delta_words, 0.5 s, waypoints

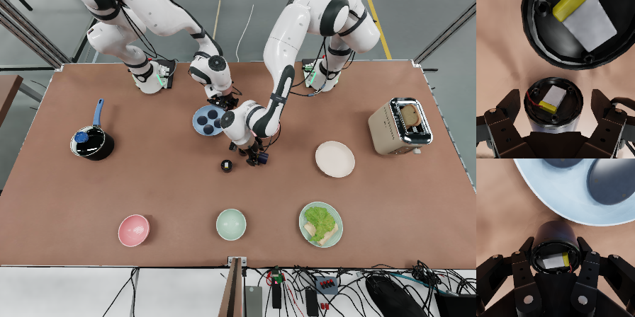R -71 904 650, 6 99 15, -92 -1 39, 60. L 101 915 332, 43 90 -10, 31 -4 95, 79. Camera 940, -1 94 33, 100 1 0

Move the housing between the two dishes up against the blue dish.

R left 1 away 2 tipaway 1 cw 1 close 25 L right 4 up 9 near 14 tipnear 3 tipright 3
